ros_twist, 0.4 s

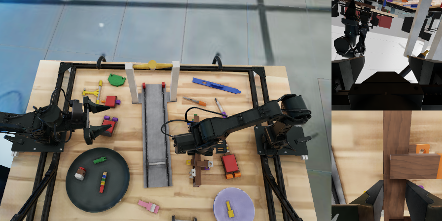R -67 -142 92, 0 2 -100, -1 -100 -2, 22. L 36 201 189, 21 -98 -5, 95 21 -22, 79. Camera -307 -1 1037, 40 -1 -92, 1 -100 2

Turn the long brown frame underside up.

right_twist: {linear: {x: 0.005, y: 0.022, z: 0.039}, angular: {x: 0.32, y: 0.02, z: 0.00}}
right_gripper: {position: 0.000}
left_twist: {linear: {x: -0.022, y: -0.050, z: -0.004}, angular: {x: 0.09, y: -0.05, z: -0.09}}
left_gripper: {position: 0.068}
